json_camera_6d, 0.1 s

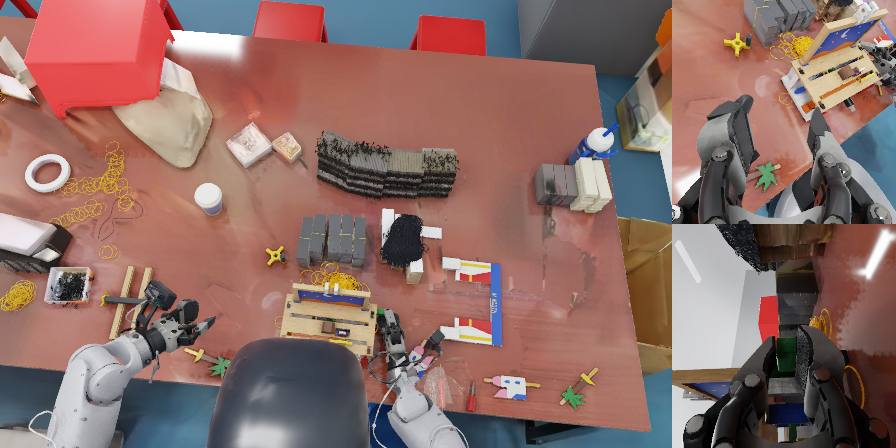R 136 235 1373, -15 -87 47, -2 48 88, 16. L -296 204 1171, 65 -33 68, 75 39 -53, 43. Camera 1396, 1 -44 -90
{"right": {"position": [0.136, 0.235, 1.373], "rotation": [0.988, -0.128, 0.088, -0.016, 0.478, 0.878], "gripper": 0.016}, "left": {"position": [-0.296, 0.204, 1.171], "rotation": [0.091, -0.858, -0.506, 0.755, 0.391, -0.527], "gripper": 0.043}}

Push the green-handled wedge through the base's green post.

{"right": {"position": [0.128, 0.235, 1.370], "rotation": [0.985, -0.141, 0.101, -0.022, 0.475, 0.880], "gripper": 0.000}, "left": {"position": [-0.296, 0.204, 1.171], "rotation": [0.091, -0.858, -0.506, 0.755, 0.391, -0.526], "gripper": 0.041}}
